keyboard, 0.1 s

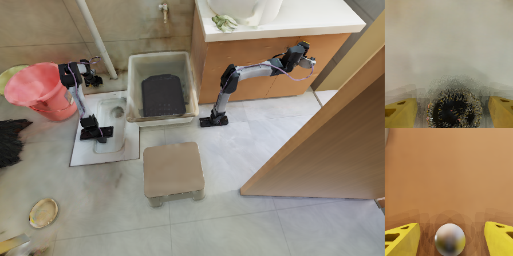R 621 695 912, 64 2 77, -3 100 0, 58. L -746 1164 1068, -8 95 30, 97 0 26, 66. Camera 1164, 2 86 50, 100 -2 0

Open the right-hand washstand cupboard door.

R> x11 L> x10
